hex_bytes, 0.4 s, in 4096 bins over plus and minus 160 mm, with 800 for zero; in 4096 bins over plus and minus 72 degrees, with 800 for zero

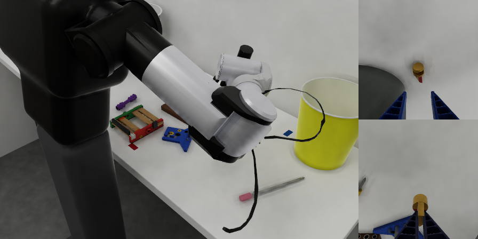R 98 725 798, -14 99 10, -66 -1 -75, 8. L -287 750 1412, -4 94 34, -99 0 -10, 33. Camera 822, -1 62 78, 100 1 0

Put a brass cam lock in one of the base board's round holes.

38A5B586D8218048C2FFF800800800800800800AC5
